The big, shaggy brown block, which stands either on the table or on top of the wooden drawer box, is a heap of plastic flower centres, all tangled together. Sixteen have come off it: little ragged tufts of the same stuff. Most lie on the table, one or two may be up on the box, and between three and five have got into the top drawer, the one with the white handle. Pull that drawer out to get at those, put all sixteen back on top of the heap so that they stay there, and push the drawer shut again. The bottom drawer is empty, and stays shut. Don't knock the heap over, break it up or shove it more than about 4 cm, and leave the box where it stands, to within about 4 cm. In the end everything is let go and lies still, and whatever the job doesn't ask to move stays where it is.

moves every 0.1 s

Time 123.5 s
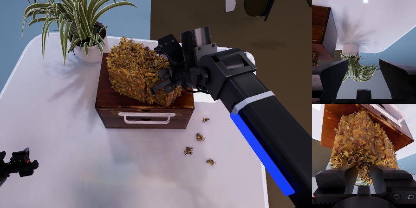C563 R509623332467578554415500448025 L412632278489572569401500485055

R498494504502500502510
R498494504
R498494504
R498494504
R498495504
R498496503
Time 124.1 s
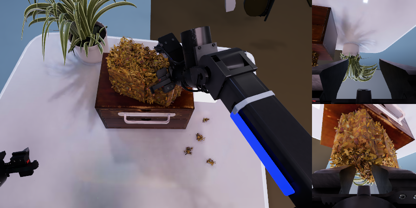C563 R509622332466577555415500448031 L412632278489572569401500485055

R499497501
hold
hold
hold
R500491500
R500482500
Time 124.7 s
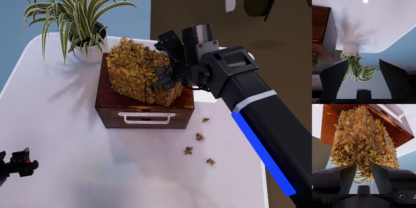C563 R509619333465575556415500448031 L412632278489572569401500485055

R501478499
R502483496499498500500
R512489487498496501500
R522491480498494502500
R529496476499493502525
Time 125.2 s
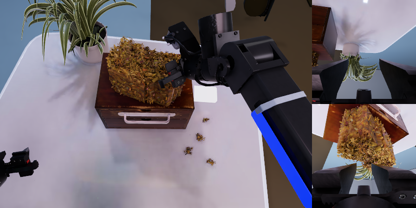C563 R514611329461575554417497445036 L412632278489572569401500485055

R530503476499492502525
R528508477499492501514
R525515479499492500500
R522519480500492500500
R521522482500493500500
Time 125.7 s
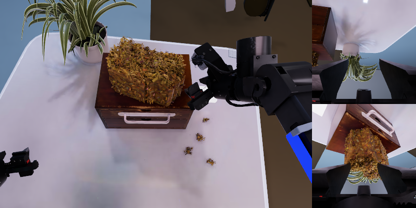C563 R527618318455576547422493437056 L412632278489572569401500485055

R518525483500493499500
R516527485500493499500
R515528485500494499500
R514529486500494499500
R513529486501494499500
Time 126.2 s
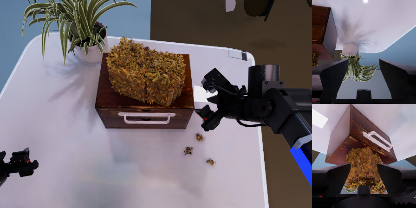C563 R535632311452577542427492432056 L412632278489572569401500485055

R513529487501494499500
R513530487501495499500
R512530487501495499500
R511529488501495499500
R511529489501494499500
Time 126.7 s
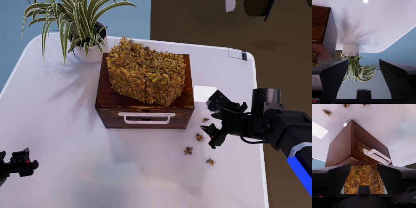C563 R542647305452578539431493428056 L412632278489572569401500485055

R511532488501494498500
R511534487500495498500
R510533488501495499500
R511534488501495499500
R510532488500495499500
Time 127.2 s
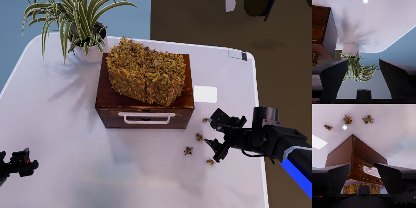C563 R548663299452580536435495425056 L412632278489572569401500485055

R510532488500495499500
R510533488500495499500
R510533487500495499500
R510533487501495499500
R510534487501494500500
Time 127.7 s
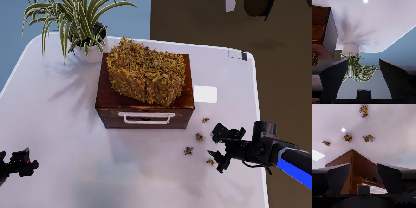C563 R554679294452581534439497421056 L412632278489572569401500485055

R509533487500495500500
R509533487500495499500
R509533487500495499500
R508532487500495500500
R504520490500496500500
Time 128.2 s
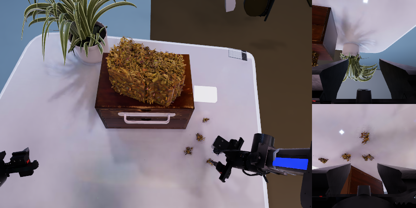C563 R559695289452582531443498418056 L412632278489572569401500485055

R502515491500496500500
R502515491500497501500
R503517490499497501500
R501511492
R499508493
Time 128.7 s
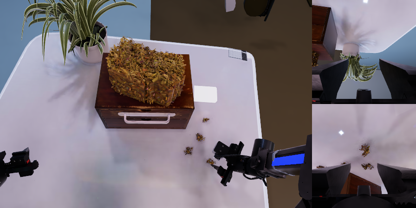C563 R562701287453583530445499416056 L412632278489572569401500485056

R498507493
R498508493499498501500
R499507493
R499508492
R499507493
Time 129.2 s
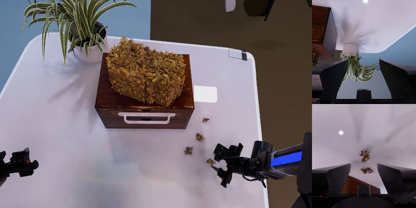C563 R563704286453583530446500416056 L412632278489572569401500485056

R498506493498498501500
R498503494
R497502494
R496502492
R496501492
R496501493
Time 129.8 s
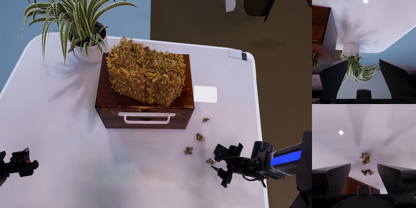C563 R563705286453583530447500415056 L412632278489572569401500485056

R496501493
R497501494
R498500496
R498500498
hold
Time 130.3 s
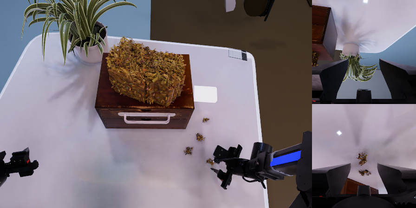C563 R562706285452583528447498415056 L412632278489572569401500485056

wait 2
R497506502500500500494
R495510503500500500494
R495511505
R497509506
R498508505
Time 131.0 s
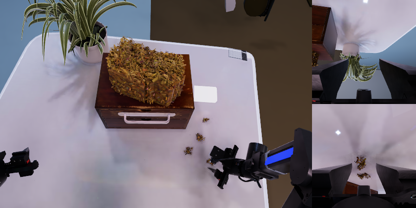C563 R560710285451583527448497415050 L412632278489572569401500485056

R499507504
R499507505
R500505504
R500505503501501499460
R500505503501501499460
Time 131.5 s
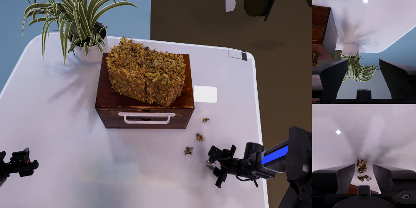C563 R559712286451582528448498415027 L412632278489572569401500485056

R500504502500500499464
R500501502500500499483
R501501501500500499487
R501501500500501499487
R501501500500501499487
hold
